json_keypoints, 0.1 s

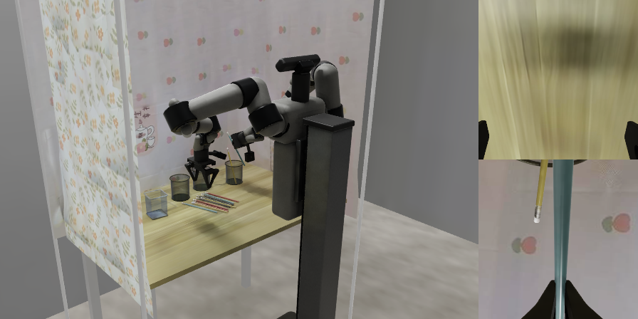R 533 -177 213, 86 -13 -49, 11 99 -7, 6. L 308 178 188, -1 1 -100, -100 1 1, 89. Camera -1003 1124 866, 71 -62 -34, -65 -76 0
{"right": {"points": [430.0, -160.7, 271.4, 532.1, -189.5, 213.7, 534.9, -164.1, 211.9]}, "left": {"points": [308.5, 177.1, 307.5, 253.0, 178.2, 187.9, 362.3, 177.5, 187.1]}}

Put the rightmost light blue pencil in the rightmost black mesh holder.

{"right": {"points": [448.6, -176.1, 264.4, 555.7, -214.9, 225.3, 560.6, -195.5, 224.4]}}
